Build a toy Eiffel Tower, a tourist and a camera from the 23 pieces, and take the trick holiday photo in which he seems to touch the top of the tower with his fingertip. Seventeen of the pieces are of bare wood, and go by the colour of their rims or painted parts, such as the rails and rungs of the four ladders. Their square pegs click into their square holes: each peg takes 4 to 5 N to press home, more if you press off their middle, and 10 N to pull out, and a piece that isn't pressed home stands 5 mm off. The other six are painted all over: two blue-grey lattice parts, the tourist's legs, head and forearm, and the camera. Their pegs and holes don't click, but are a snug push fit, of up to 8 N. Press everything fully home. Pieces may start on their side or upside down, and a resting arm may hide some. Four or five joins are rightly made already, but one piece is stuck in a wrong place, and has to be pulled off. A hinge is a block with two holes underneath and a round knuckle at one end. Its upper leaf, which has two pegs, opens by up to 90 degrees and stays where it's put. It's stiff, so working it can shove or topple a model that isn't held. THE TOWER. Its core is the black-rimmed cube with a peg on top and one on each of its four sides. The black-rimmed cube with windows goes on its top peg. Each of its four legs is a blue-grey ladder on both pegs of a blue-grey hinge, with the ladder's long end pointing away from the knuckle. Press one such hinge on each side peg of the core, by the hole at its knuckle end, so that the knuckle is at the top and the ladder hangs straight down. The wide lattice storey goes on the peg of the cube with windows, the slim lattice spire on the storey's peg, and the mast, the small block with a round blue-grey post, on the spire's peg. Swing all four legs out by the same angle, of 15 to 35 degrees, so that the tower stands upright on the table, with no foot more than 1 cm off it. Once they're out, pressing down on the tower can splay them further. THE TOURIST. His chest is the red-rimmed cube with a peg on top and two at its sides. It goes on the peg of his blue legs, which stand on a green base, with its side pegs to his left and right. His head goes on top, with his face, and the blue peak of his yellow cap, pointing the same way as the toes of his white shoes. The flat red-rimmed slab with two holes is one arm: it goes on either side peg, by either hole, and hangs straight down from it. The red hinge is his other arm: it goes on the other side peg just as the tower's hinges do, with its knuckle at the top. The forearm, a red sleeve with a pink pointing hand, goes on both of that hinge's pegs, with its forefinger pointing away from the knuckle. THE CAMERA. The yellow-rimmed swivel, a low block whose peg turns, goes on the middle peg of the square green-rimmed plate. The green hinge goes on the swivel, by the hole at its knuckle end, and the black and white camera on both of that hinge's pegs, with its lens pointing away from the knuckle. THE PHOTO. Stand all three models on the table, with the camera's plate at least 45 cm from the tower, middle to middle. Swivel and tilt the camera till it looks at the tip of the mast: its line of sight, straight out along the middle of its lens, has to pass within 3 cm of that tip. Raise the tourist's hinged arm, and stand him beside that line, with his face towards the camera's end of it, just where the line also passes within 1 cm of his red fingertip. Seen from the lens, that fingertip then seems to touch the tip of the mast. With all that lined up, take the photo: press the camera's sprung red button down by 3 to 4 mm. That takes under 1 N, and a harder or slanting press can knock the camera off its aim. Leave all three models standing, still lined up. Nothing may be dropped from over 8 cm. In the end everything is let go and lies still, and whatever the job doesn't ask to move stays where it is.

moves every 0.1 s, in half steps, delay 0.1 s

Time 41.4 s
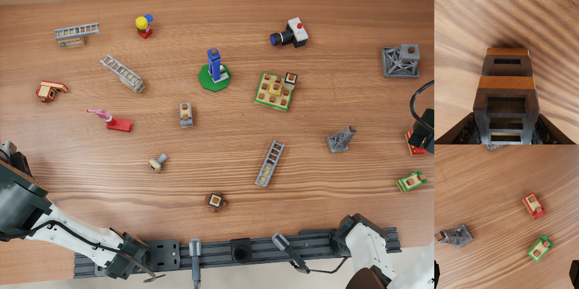C572 R604653301521583551592502460095 L379710286511597479586501551031

R499516488496504501500 L511550505502498492490
R499516488496504501500 L511548505500498490490
R499516488494504499500 L512532499499500491490
R499516488494504499500 L511516495497500492490
R499516488494504499500 L510508493495500493490
R499516488496504501500 L509500492497500495490
R499516488496504501500 L509500492497500495490
R499516488494504499500 L508502494
R499516488494504499500 L508502494
R499516488494504499500 L508502494
R499516488496504501500 L508502494
R499516488496504501500 L508502494
R499516488494504499500 L505502494
R499516488494504499500 L507502495
R499516488494504499500 L505502497
R499516488496504501500 L502500496
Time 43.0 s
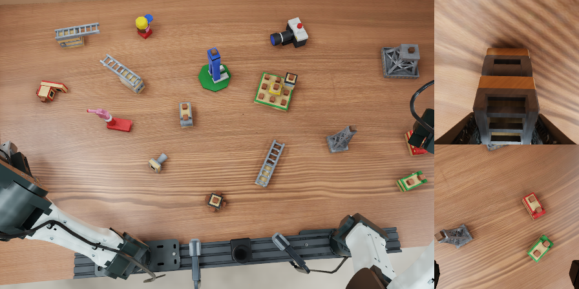C572 R604653301521583551592502460095 L379710286512597478586501551031

R499516488496504501500 L502502496
R499516488494504499500 L502502496
R499516488494504499500 L502502496
R499516488494504499500 L503502498
R499516488496504501500 L503502498
R499516488496504501500 L502500496
R499516488494504499500 L502500496
R499516488494504499500 L503502498
R499516488494504499500 L502500499
R499516488496504501500
R499516488496504501500 L500500500500500500538
R499516488494504499500 L500500500500500500538
R499516488494504499500 L500498500500500500523
R499516488494504499500 L498494501
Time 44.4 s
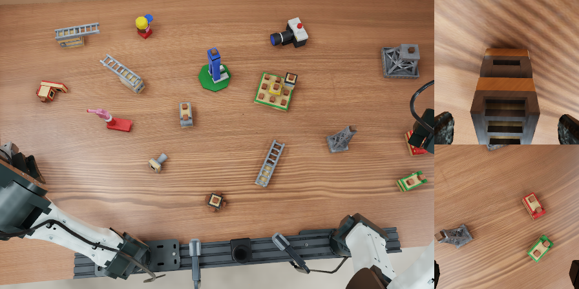C572 R604653301521583551592502460095 L379711286513596477586500551067

R499516488496504501500 L498494501
R499516488496504501500 L498494501
R499516488494504499500 L495476506
R499516488494504499500 L492460510502498503500
R499516488494504499500 L488438521505498507500
R499516488496504501500 L484420530508498512500
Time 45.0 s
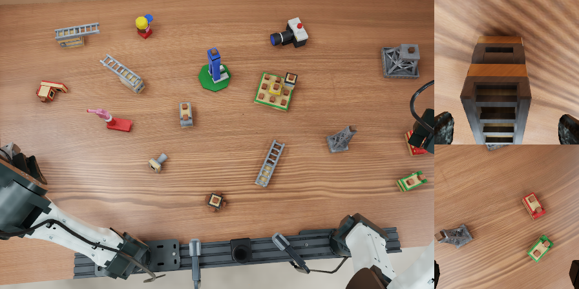C572 R604653301521583551592502460095 L381708285517595475586498551067

R499516488496504501500 L514430527509506513500
R499516488494504499500 L542444522509510516500
R499516488494504499500 L555450513509512516500
R499516488494504499500 L562454513510512515500
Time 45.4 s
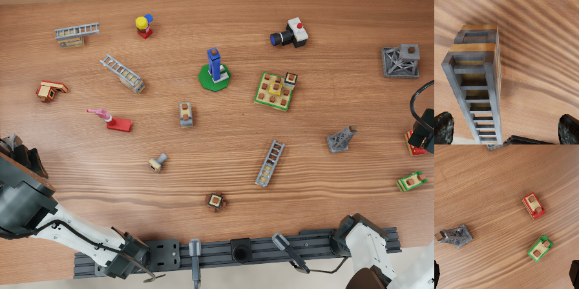C572 R604653301521583551592502460095 L388702288514596474589499546067

R499516488496504501500 L564460512510512515500
R499516488496504501500 L570464513512512514500
R499516488494504499500 L571468514512512514500
R499516488494504499500 L573472510514512513500
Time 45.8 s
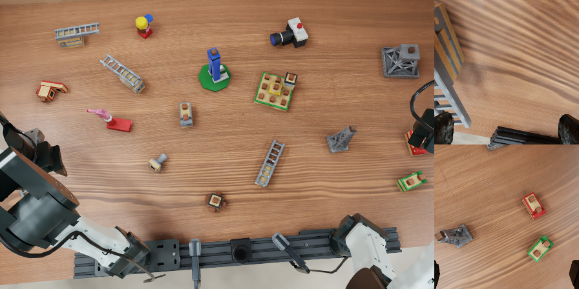C572 R604653301521583551592502460095 L400699290508596475593502537067

R499516488494504499500 L575476509512512511500
R499516488496504501500 L575478509512510511500
R499516488496504501500 L576480511512510511500
R499516488494504499500 L576480511514510510500
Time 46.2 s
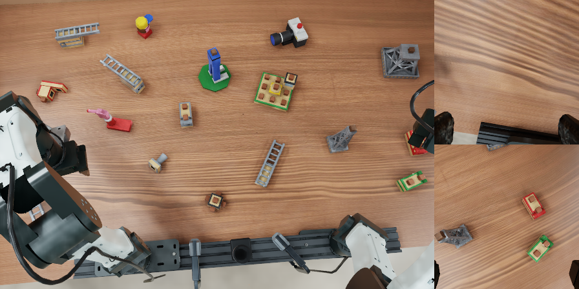C572 R604653301521583551592502460095 L415697290503597476596504527067

R499516488494504499500 L576482511516510509500
R499516488494504499500 L577484513516508509500
R499516488496504501500 L576486511515508507500
R499516488496504501500 L577486510515508507500
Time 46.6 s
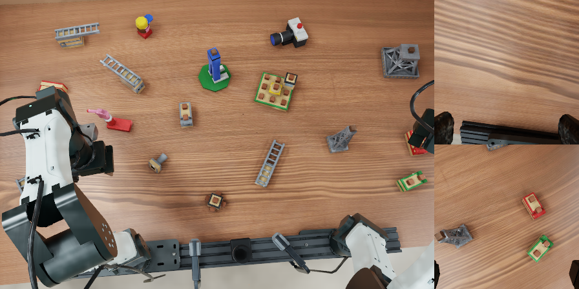C572 R604653301521583551592502460095 L429697291498598478598505517067

R499516488494504499500 L578488511516506506500
R499516488494504499500 L578488511515506504500
R499516488494504499500 L580490510516506501500
R499516488496504501500 L580490510516506501500
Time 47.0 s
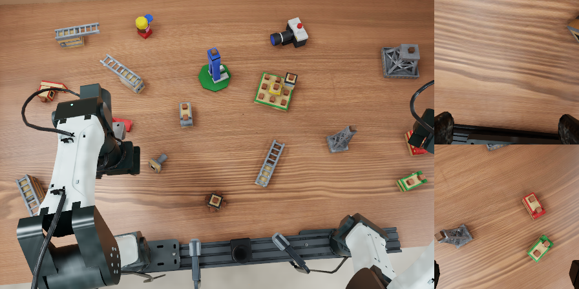C572 R604653301521583551592502460095 L444696292494598482600507506068

R499516488496504501500 L579490509516506501500
R499516488494504499500 L579490509514504500500
R499516488494504499500 L582492509514504500500
R499516488494504499500 L582490509516504499500
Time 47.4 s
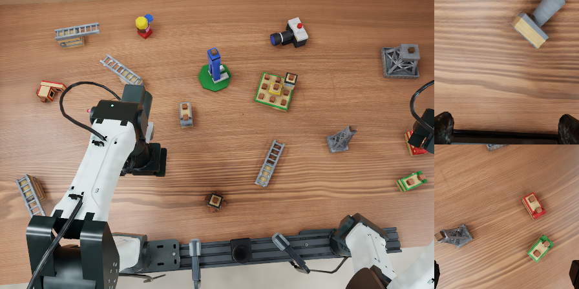C572 R604653301521583551592502460095 L457697293492599485600508497068

R499516488496504501500 L583490511515506497500
R499516488496504501500 L582490514514506495500
R499516488494504499500 L582490516514506495500
R499516488494504499500 L586488523515506494496
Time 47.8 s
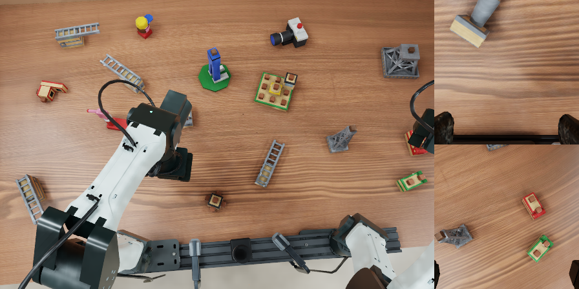C572 R604653301521583551592502460095 L470698292490599488599508488068

R499516488494504499500 L589486523514506493500
R499516488496504501500 L589486523514506493500
R499516488496504501500 L591488522513506491500
R499516488494504499500 L594488523513508491500
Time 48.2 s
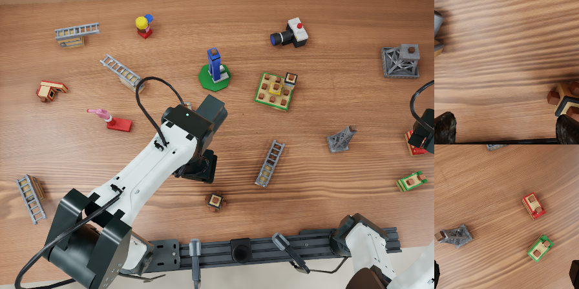C572 R604653301521583551592502460095 L484699293490599491598508480064

R499516488494504499500 L591486522512508489500
R499516488494504499500 L592488521512508489500
R499516488496504501500 L594488520512510489500
R499516488496504501500 L594488520512510489500
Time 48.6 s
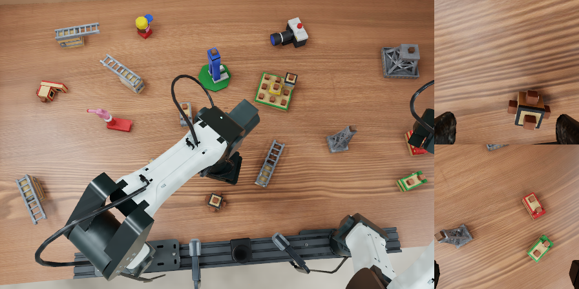C572 R604653301521583551592502460095 L500701294491599494596507471064

R499516488494504499500 L594488520511510488500
R499516488494504499500 L596490519511510488500
R499516488494504499500 L595490517508512487500
R499516488496504501500 L592492517508512487500
